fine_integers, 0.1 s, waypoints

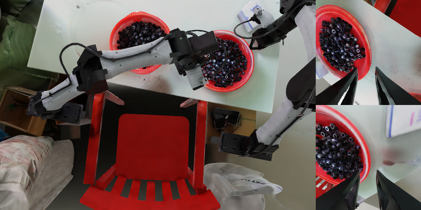R 396 -344 71, -9 13 -99, 56 -81 -16, 39. L 261 -117 72, 10 -33 -94, -53 78 -34, 39. Camera 1 -8 846, 11 0 -99, 19 -98 2
39559,-34376,7066,-28542,-8929,638,3866,26071,-11691,7200,-8834,29581,-5572,3856

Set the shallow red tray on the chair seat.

39466,-33885,5566,-28621,-8900,593,3736,26071,-11691,6200,-8152,29848,-5626,3786
